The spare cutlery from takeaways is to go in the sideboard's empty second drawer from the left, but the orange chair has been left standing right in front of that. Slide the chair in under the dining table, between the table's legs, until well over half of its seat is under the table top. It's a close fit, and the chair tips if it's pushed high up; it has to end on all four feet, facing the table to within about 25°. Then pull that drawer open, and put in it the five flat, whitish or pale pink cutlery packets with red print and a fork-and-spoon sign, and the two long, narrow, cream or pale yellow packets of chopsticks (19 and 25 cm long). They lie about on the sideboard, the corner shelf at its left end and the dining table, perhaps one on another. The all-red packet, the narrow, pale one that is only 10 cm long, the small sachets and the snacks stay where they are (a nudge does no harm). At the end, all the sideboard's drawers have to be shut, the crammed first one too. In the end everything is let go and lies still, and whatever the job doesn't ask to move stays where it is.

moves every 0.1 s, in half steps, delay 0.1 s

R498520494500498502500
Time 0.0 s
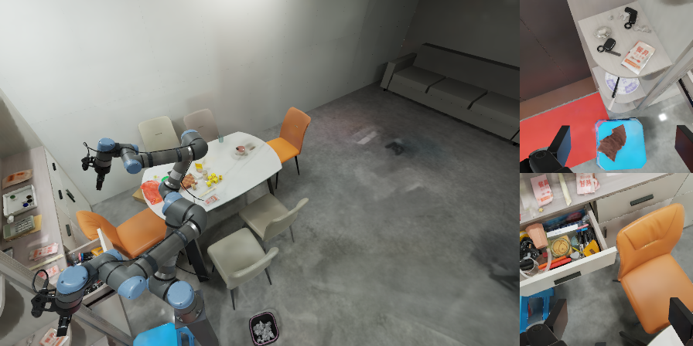C544 R268767495454588487472499596087 L320763318453587485472502596088

R497538490
R493570479498494504489
R490586475498492504489
R488614467496488506480
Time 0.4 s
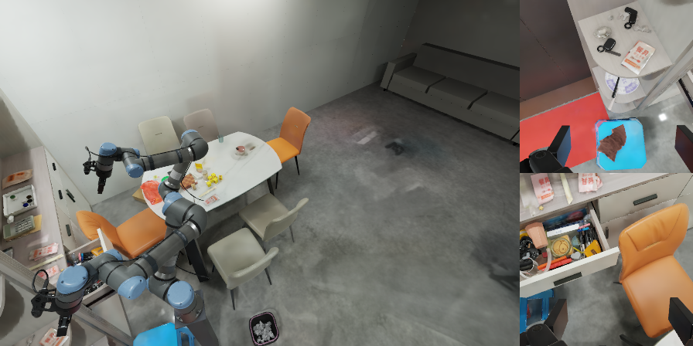C544 R267778492453587485469500595077 L320763318453587485472502596088

R487628463495488508490
R487638461495488508481
R487638461497488508490
R487638461498486506481
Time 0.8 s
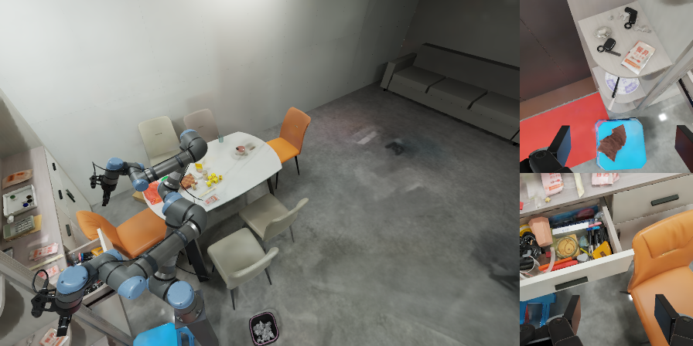C544 R265802485450584479462501593057 L320763318453587485472502596088

R487640459496486506490
R485638459496486506481
R487640461495488508490
R487638461497488508481
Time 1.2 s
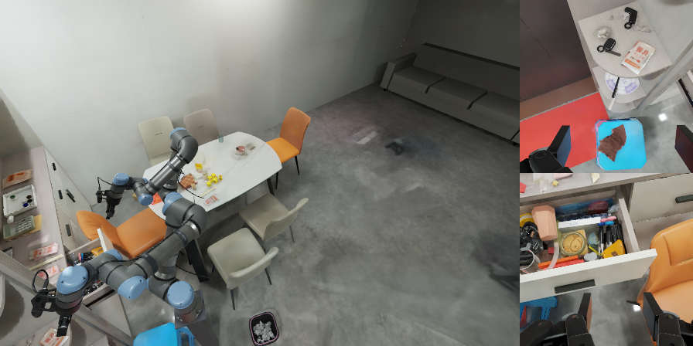C544 R262825479449582473455501589043 L320763318453587485472502596088

R487640461497488508490
R487640461498488506481
R487642461498486506490
R489640461498486506481
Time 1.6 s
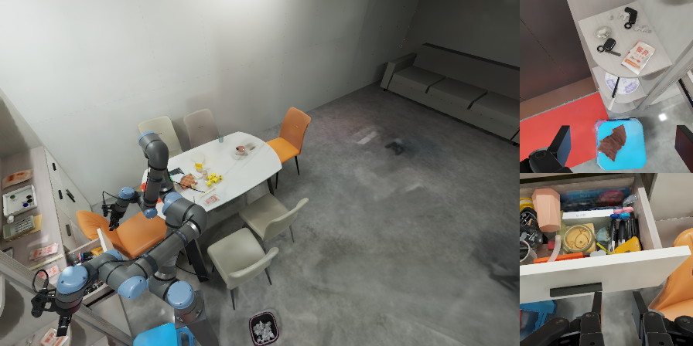C544 R259853471447578467448501585020 L320763318453587485472502596088

R489642461498486506489
R487630463496490506483
R483620463496490506491
R475582464498492504490
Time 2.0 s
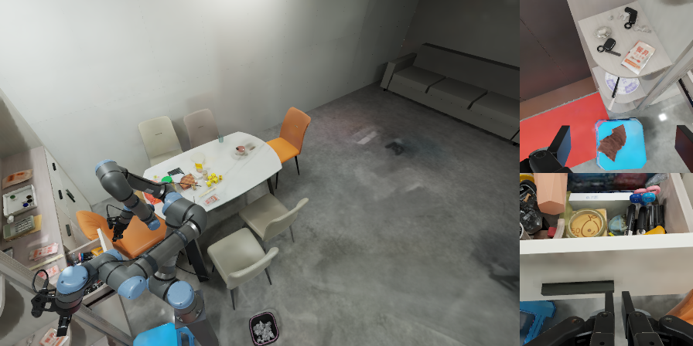C544 R256877464447575461442501581002 L320763318453587485472502596088

R469552464500494502500
R464518467
R470510474
R468502474
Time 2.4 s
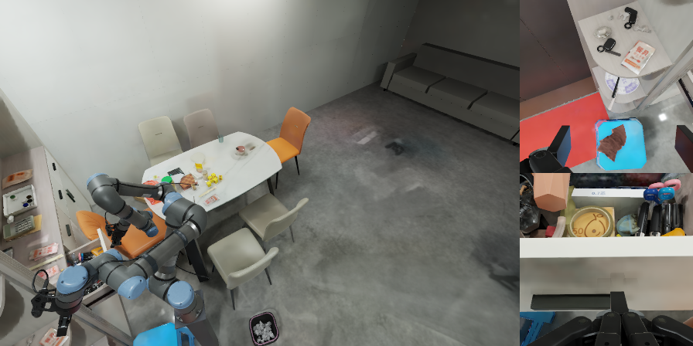C544 R251884458447575460440500580000 L320763318453587485472502596088

R462498471
R449498462
R437496455
R432496449
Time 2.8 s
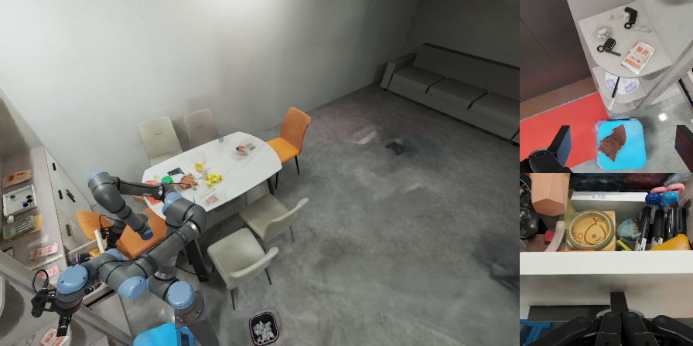C544 R242885451447575460440500580000 L320763318453587485472502596088

R432496449
R434496449
R432496449
R432496449
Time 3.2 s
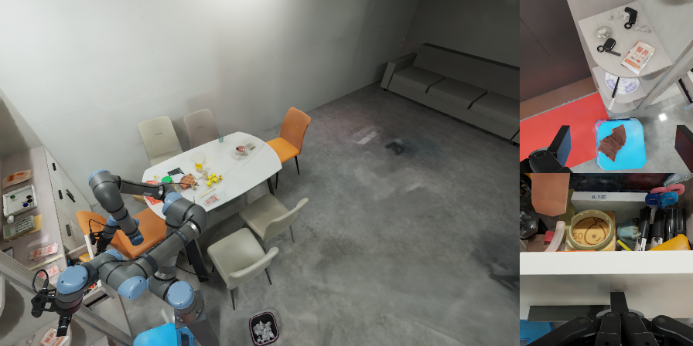C544 R232885443447575460440500580000 L320763318453587485472502596088

R432498449
R433500451
R433502451
R433500451
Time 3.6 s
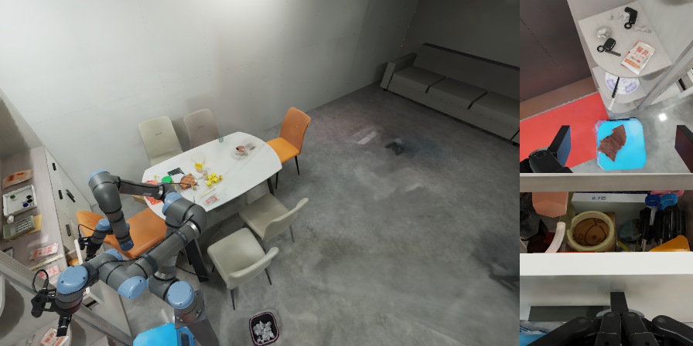C544 R219884434447575460440500580000 L320763318453587485472502596088

R435500451
R449500462
R460502469
R473502480
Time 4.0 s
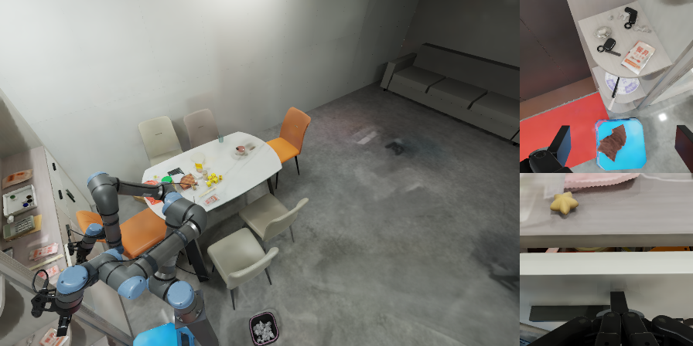C544 R208884425447575460440500580000 L320763318453587485472502596088

R479502484
R488500493
R494502498
hold
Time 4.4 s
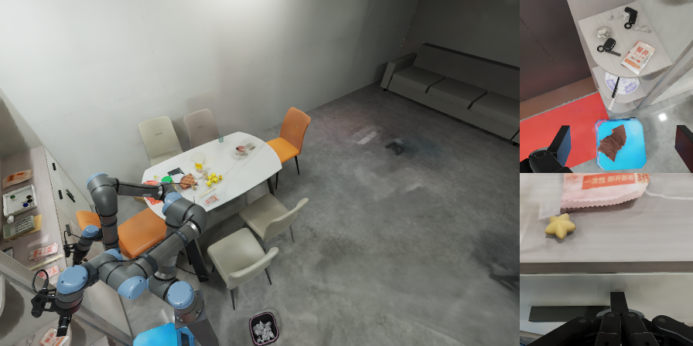C544 R205884423447575460440500580000 L320763318453587485472502596088

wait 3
R515500513
R528500526
R552502550504500500500
R563502565508498499500
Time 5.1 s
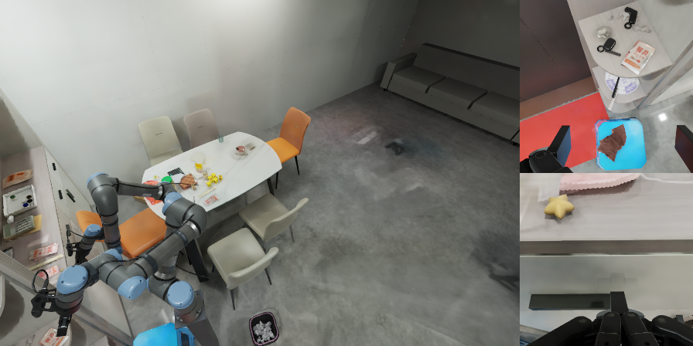C544 R210885428447575460440500580000 L320763318453587485472502596088

R572516582529492494500
R570528587545486489500
R553540576561482486500
R536542559565480485500
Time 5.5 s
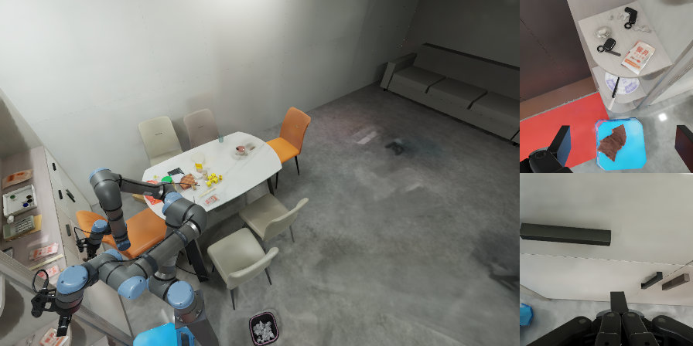C544 R223890444455586477434484573000 L320763318453587485472502596088

R519542544567478485500
R515540541565480485500
R511542541565480485500
R511546541567482485500
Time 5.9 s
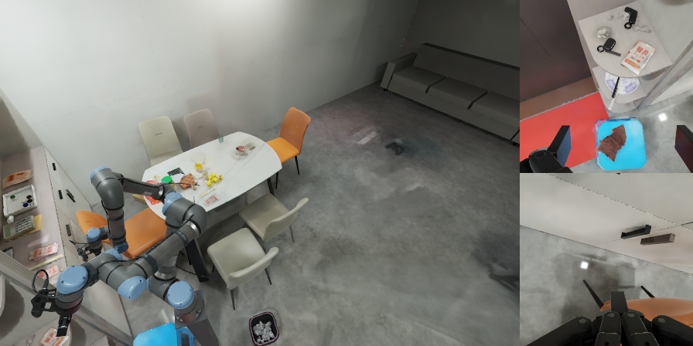C544 R226898452465593511423464552000 L320763318453587485472502596088

R509562547567484487500
R506574549567488489500
R500596556563494493500
R494610560560498496500
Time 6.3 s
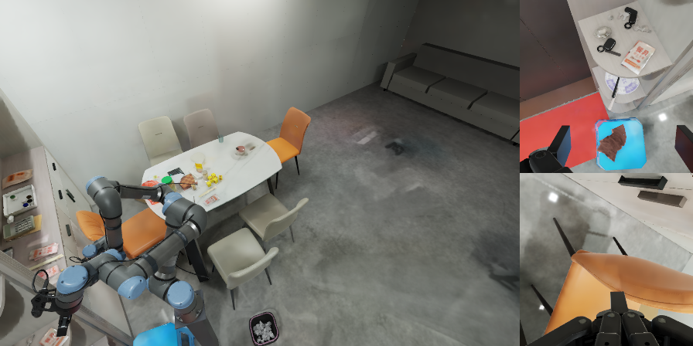C544 R227911461470583547416454528000 L320763318453587485472502596088

R487626561548506504500
R482628557540512507500
R478630553527518514500
R474630550521520516500
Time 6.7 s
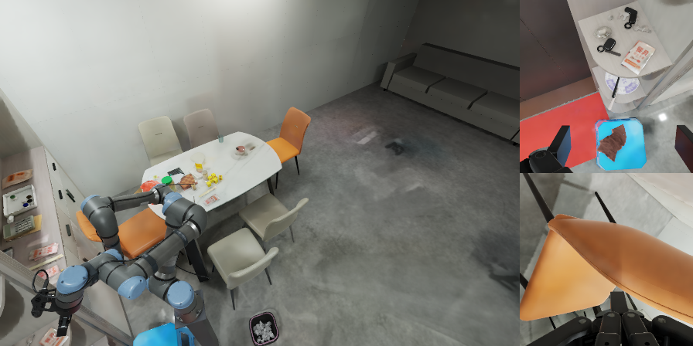C544 R224935472471566569419444519000 L320763318453587485472502596088

R474630550517520519500
R472630550515520519500
R470630552515518517500
R468630552515518517500
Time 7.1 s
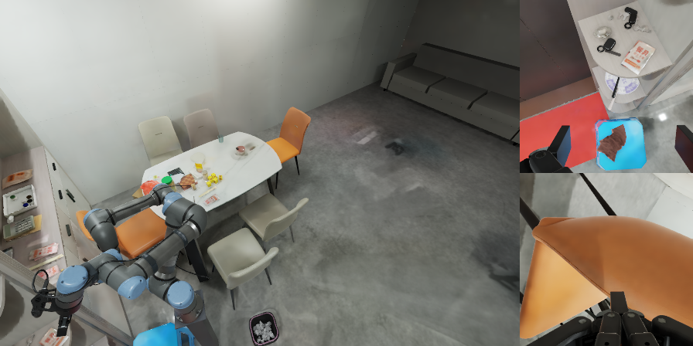C544 R219956480473557578428434522000 L320763318453587485472502596088

R464628554513514513500
R462624555509512513500
R454620559506508506500
R447618560504506504500
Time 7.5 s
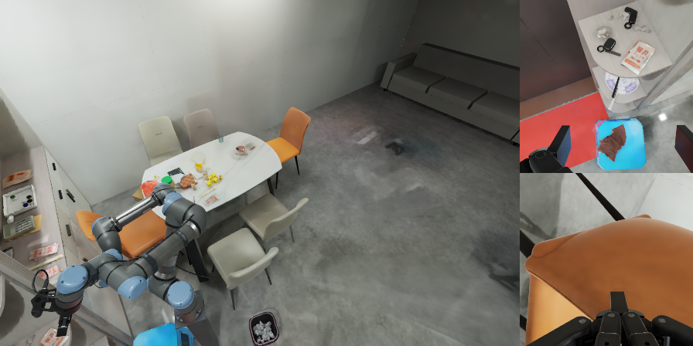C544 R212979489475549584436427524000 L320763318453587485472502596088

R439608566
R437598568
R437570568
R437548564
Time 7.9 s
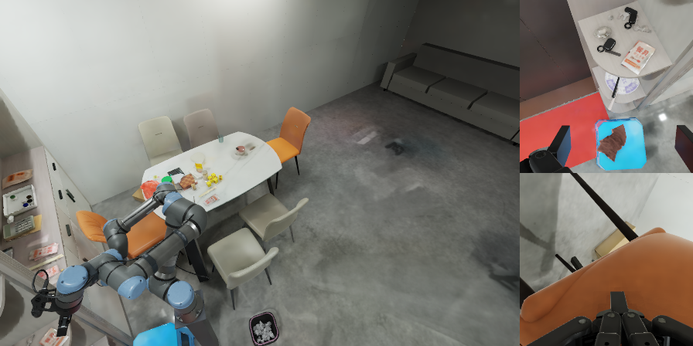C544 R200999503476547585437426524000 L320763318453587485472502596088

R450522550
R461514537
R483504519
R493502508
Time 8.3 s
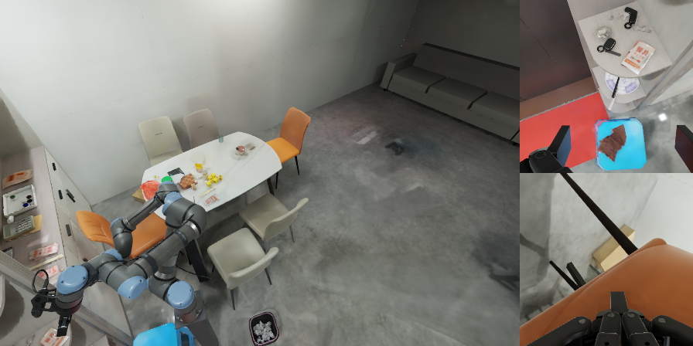C544 R192999510477547585437426524000 L320763318453587485472502596088

hold
R498498498
R498498498
R496498498
R498498498
R498498498
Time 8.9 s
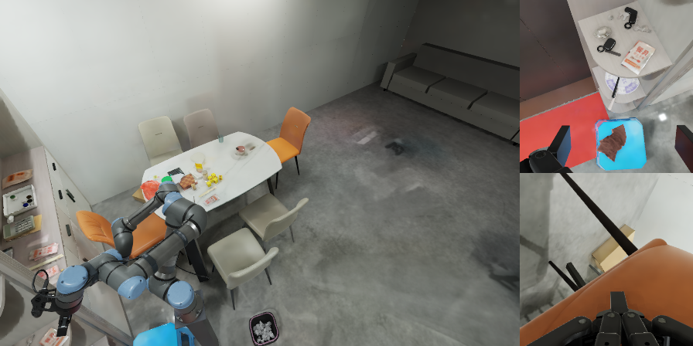C544 R192999510476547585437426524000 L320763318453587485472502596088

hold
R496498498
hold
hold
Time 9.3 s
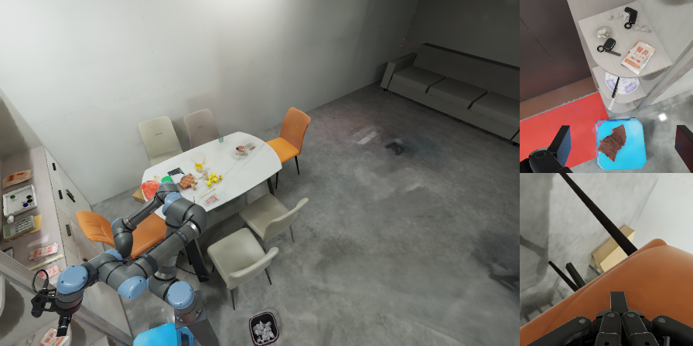C544 R192999510476547585437426524000 L320763318453587485472502596088

hold
hold
R489502515
R478506532
R466510552
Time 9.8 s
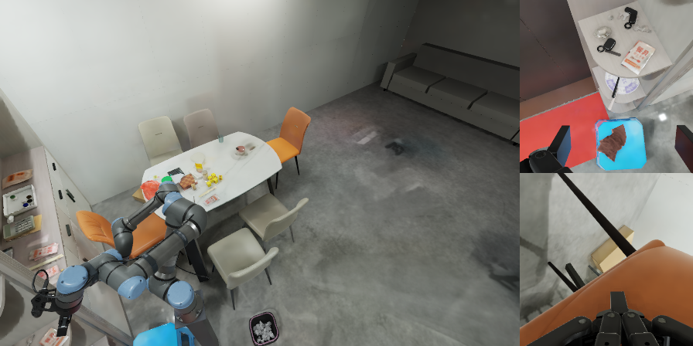C544 R190999511476547585437426524000 L320763318453587485472502596088

R465514562
R463514561
R468514560
R474512550
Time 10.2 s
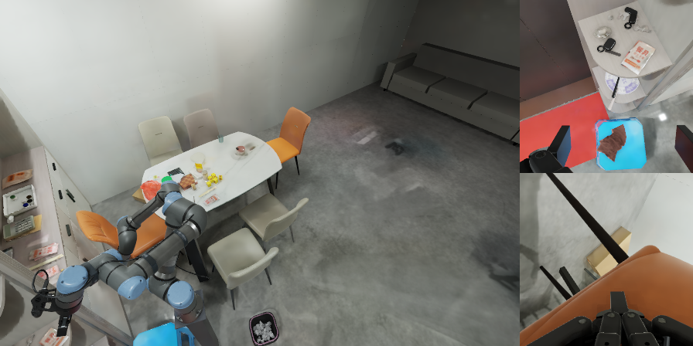C544 R182999522476547585437426524000 L320763318453587485472502596088

R479510547
R485510539
R491510537
R502508528502502500500
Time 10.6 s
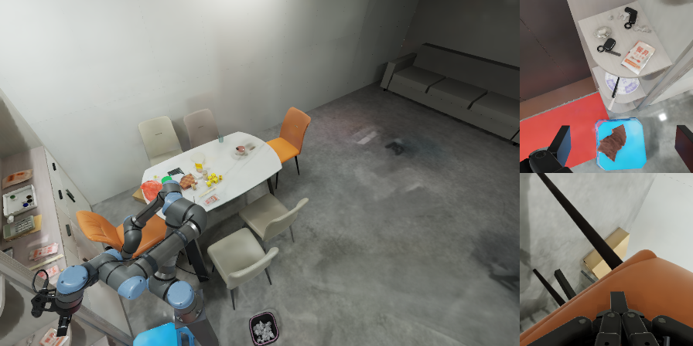C544 R178999528476548585438426524000 L320763318453587485472502596088

R512506525
R518506523504504498500
R520506524
R518506521504504498500
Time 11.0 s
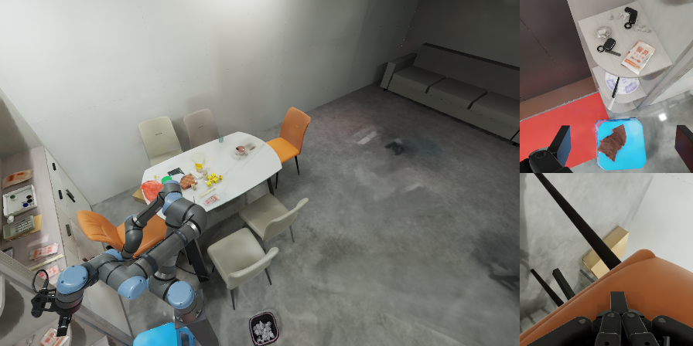C544 R179999531477546585438425524000 L320763318453587485472502596088

R518506521
R518506521
R518506521502504498500
R518506521
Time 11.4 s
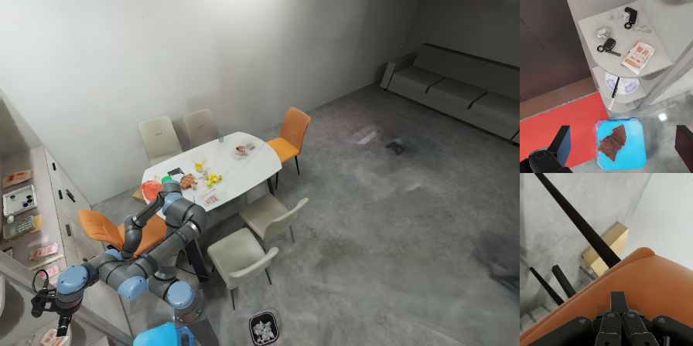C544 R181999533478545586438425524000 L320763318453587485472502596088

R518506521504504498500
R518506521
R518506521504504498500
R518506521504506498500
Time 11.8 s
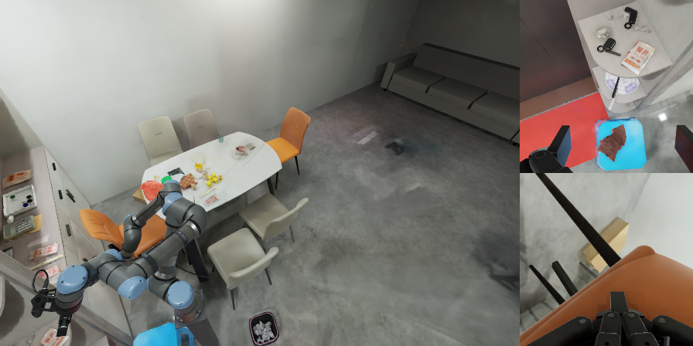C544 R182999535479544587439424523000 L320763318453587485472502596088

R519504519504506498500
R518504521504506498500
R519504519504504498500
R517504519504506498500
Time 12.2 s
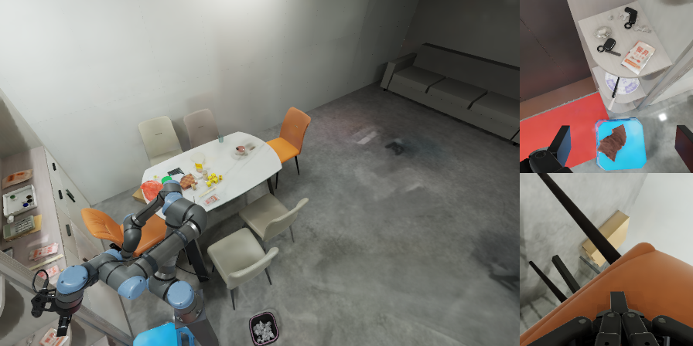C544 R184999536482542589439424524000 L320763318453587485472502596088

R517504519504504498500
R517506519504506498500
R516506521504504498500
R517506519504506498500
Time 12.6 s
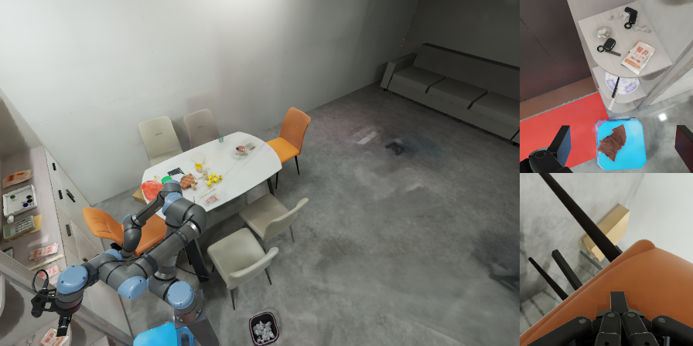C544 R186999538484541590440424524000 L320763318453587485472502596088

R518506521504504498500
R515506515
R511506513
R509504509
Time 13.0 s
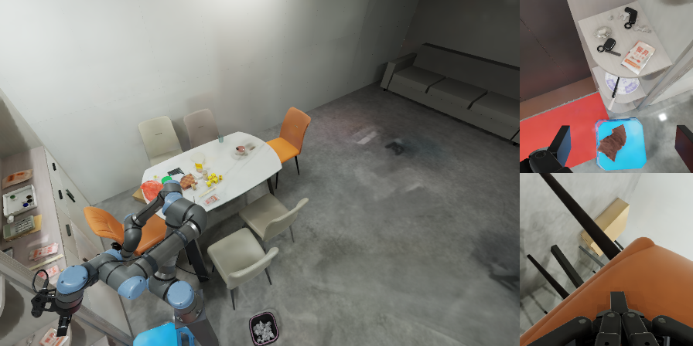C544 R187999540485539591440423523000 L320763318453587485472502596088

R509504509
R509504509
R505506508
R505504508
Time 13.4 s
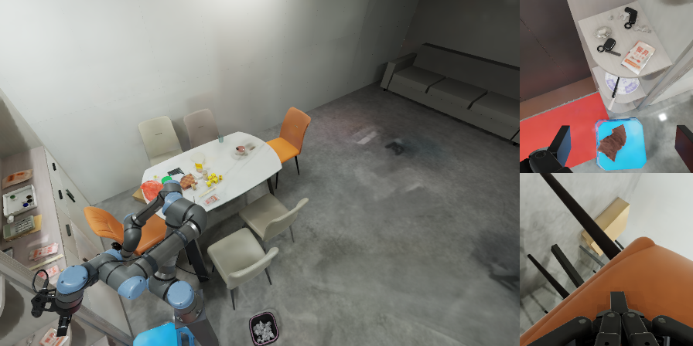C544 R188999540486539591440423524000 L320763318453587485472502596088

R505504508
R507504509
R507504509
R507504509
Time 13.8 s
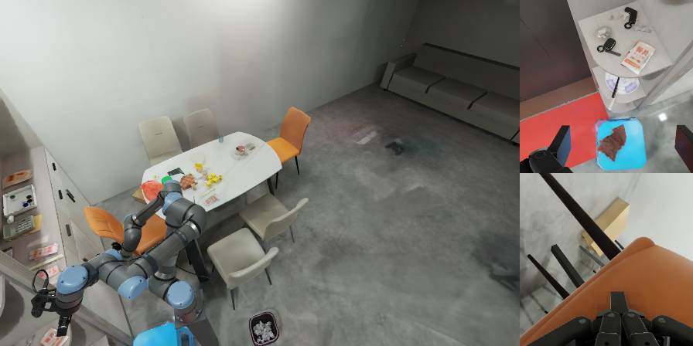C544 R188999540486539591440423524000 L320763318453587485472502596088

R507504509
R505506508
R505504508
R505504508
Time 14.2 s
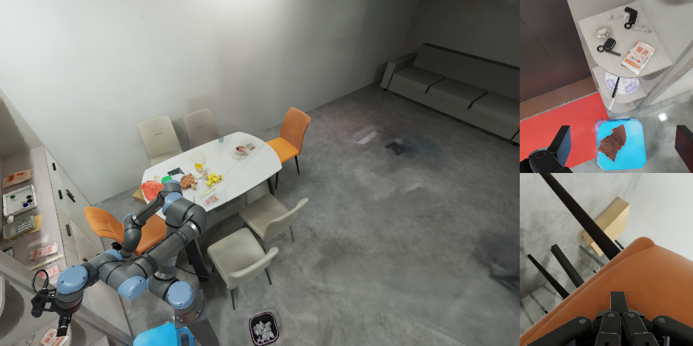C544 R187999540486539591440423524000 L320763318453587485472502596088

R507504509
R508504507
R508504507
R511504511
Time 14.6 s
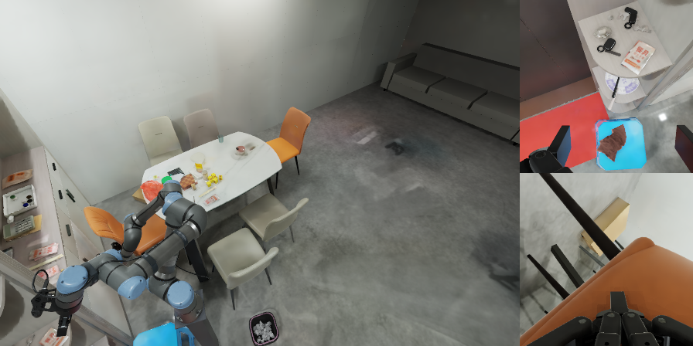C544 R188999540486539591440423524000 L320763318453587485472502596088

R515506515
R519506519
R520506522502502498500
R520504522
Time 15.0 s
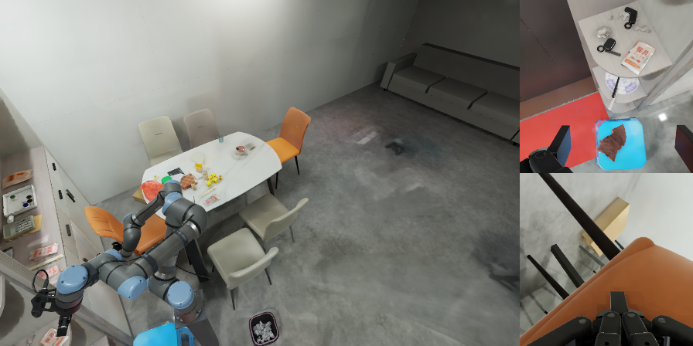C544 R189999541485539591440423523000 L320763318453587485472502596088

R521504520
R520504522
R518504521500504498500
R522504524
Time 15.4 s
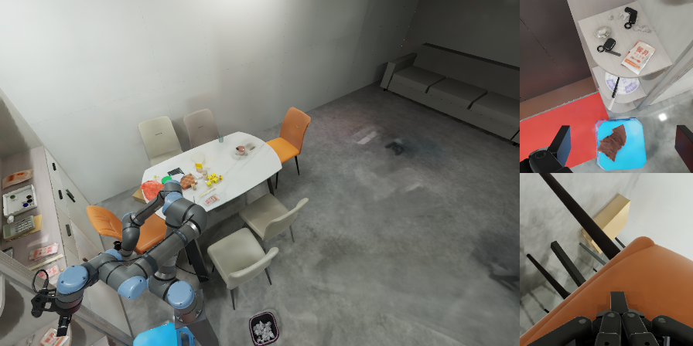C544 R191999543486539591440423523000 L320763318453587485472502596088

R524504526502504498500
R528504528
R528504530504504500500
R530504530
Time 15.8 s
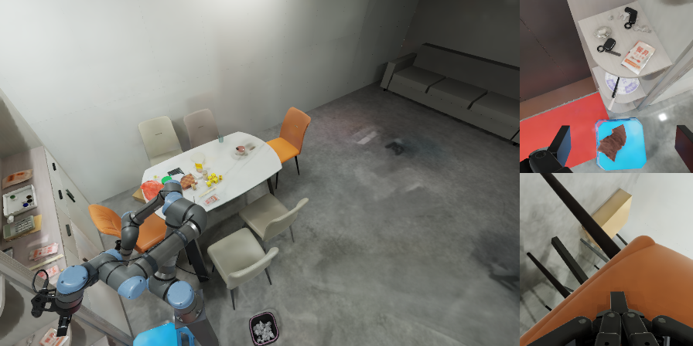C544 R195999547488538592441423524000 L320763318453587485472502596088

R530504530
R530504530502502498500
R530502530
R530502530
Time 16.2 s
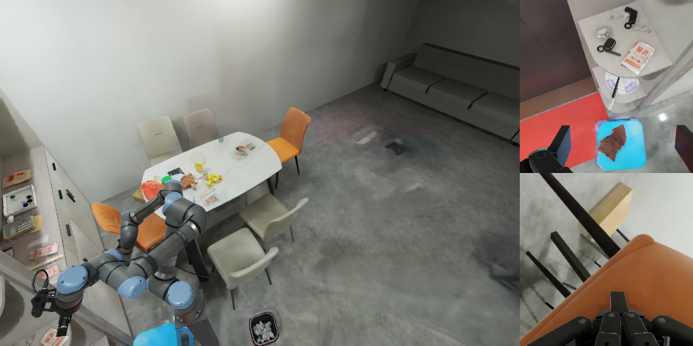C544 R199999551489537592441423523000 L320763318453587485472502596088

R530502530502504498500
R528502528
R528502528
R528502528
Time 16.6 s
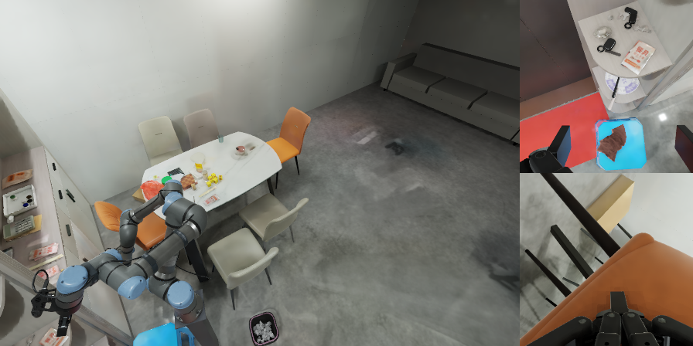C544 R203999555490536593441423524000 L320763318453587485472502596088

R528502530
R530502530
R530502528
R528502528
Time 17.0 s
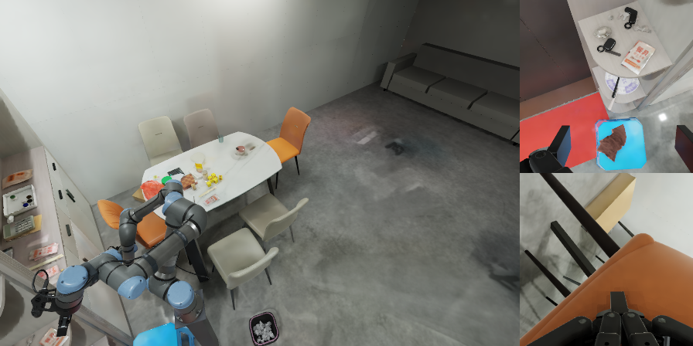C544 R208999559490536593441423524000 L320763318453587485472502596088

R528502528
R528502530
R530502528
R530502528
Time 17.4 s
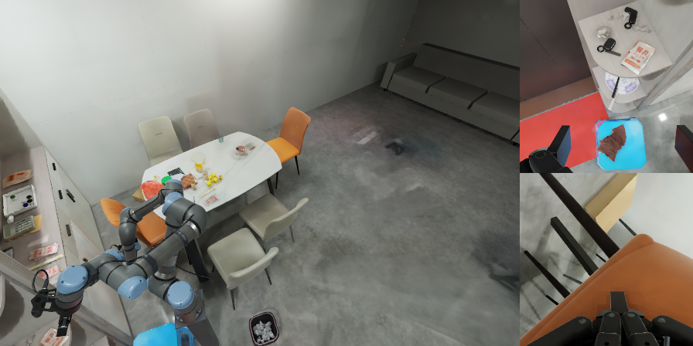C544 R211999562490536593441423524000 L320763318453587485472502596088

R530502528
R530502528
R528502528
R530502528
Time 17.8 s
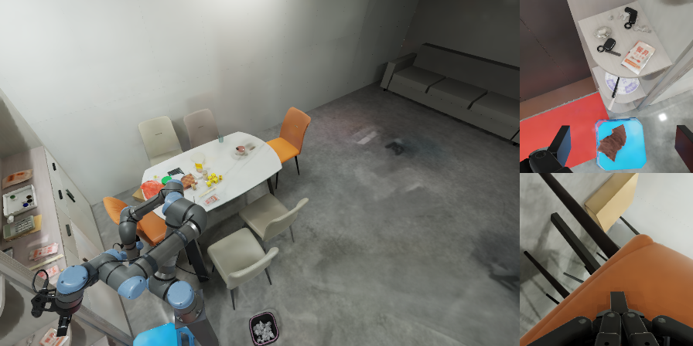C544 R216999566490536593441423524000 L320763318453587485472502596088

R530502528
R532502528
R530502530
R530502528
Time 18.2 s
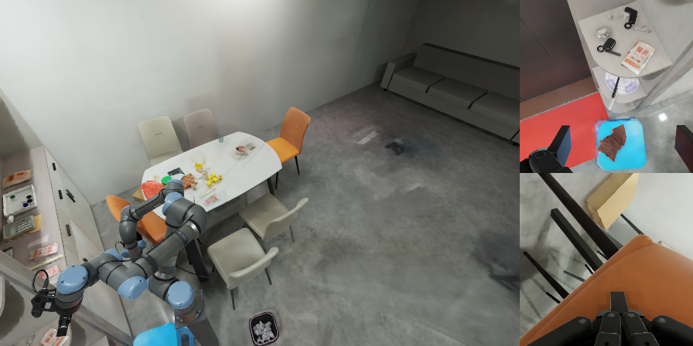C544 R220999570490536593441423524000 L320763318453587485472502596088

R532504528
R534504529
R534504531
R534504529
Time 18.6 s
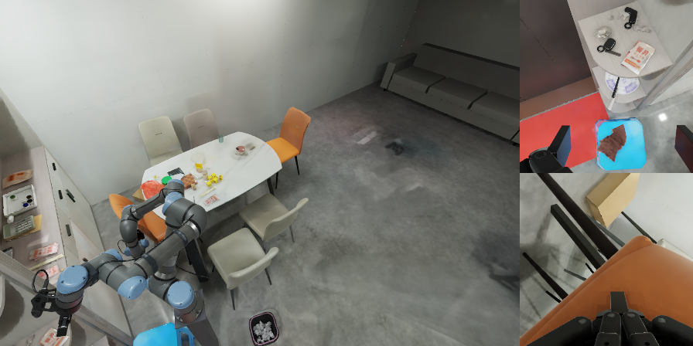C544 R223999573490536593442422524000 L320763318453587485472502596088

R534504529
R534504529
R536504531
R536504529
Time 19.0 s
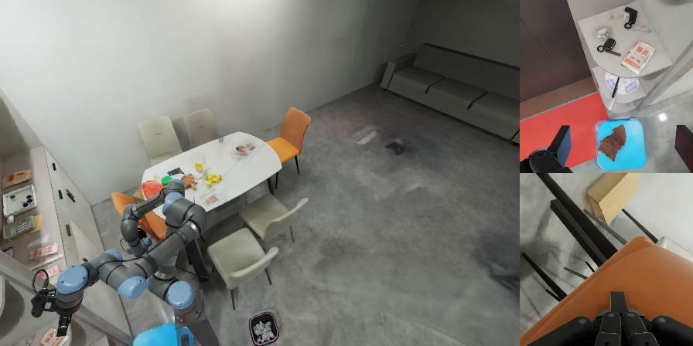C544 R227999578490536593442422524000 L320763318453587485472502596088

R536504529
R534504529
R534504529
R536504529
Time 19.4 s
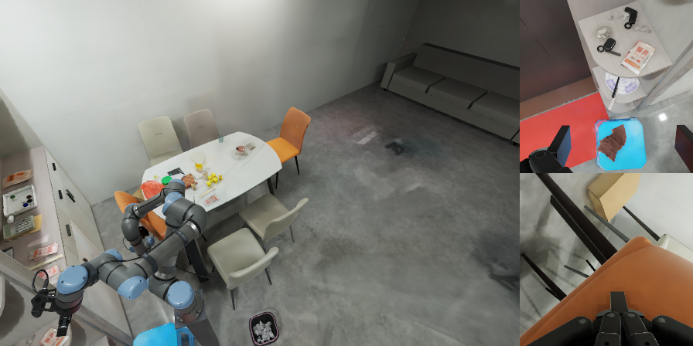C544 R231999582490536593442422524000 L320763318453587485472502596088

R536504529
R536504529
R534504529
R536504529
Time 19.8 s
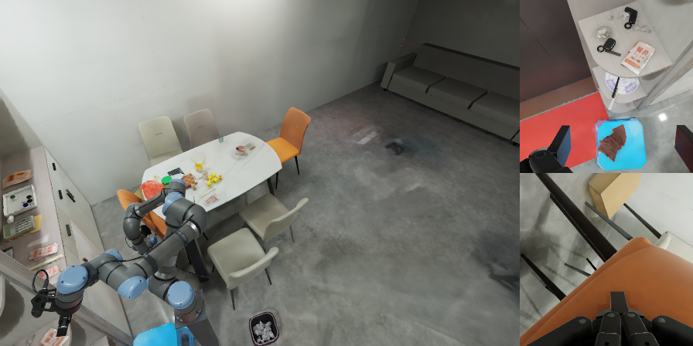C544 R235999586490536593442422524000 L320763318453587485472502596088

R536504529
R538504527
R536504527
R536504527
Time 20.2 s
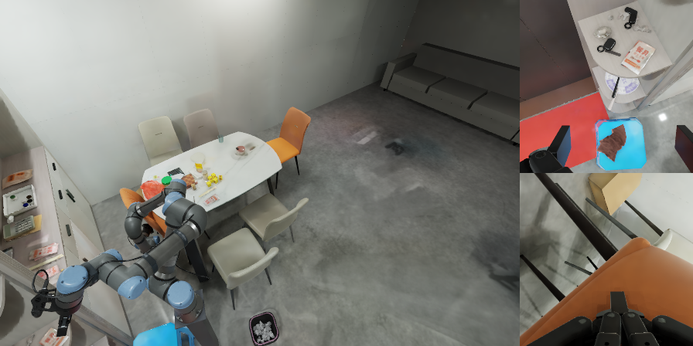C544 R240999589490536593442422524000 L320763318453587485472502596088

R536504529
R536504527
R534504527
R525504518
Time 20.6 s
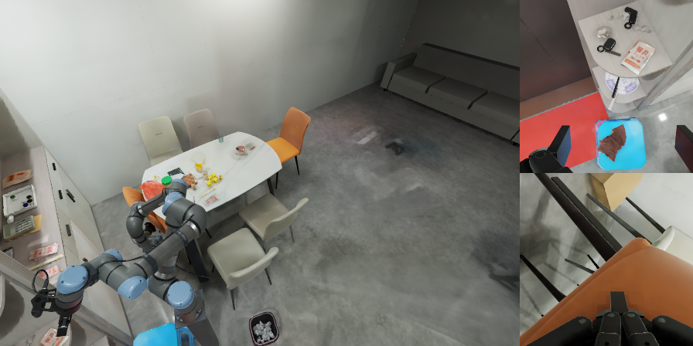C544 R243999593490536593442422524000 L320763318453587485472502596088

R519504511
R514504505
R512504505
R512504505
R512504505
R512504505
R512504505
R512504505
R514504505
R514504505
R512504505
R512504505
R504504498
R497504490
